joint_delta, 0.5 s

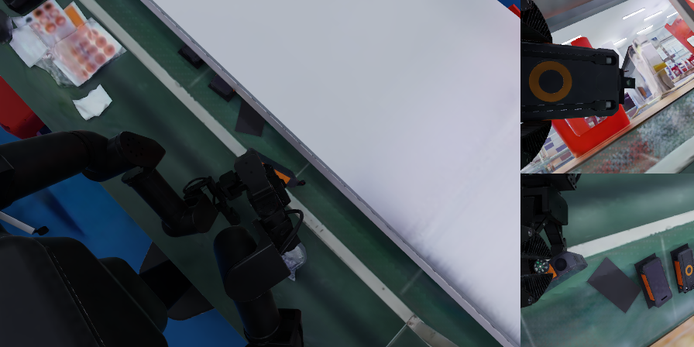R joints -14 -18 50 -132 59 78 79, 351 11 237, 28 48 -83, 94 -32 13, 16. L joints -33 12 -116 -74 -11 86 63, 394 14 143, 94 -32 12, 27 48 -83, 85. Camera 278 -67 944, 10 10 -99, 70 -71 0

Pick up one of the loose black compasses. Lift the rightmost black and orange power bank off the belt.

R506541498553479469454484 L499500500499500501500458
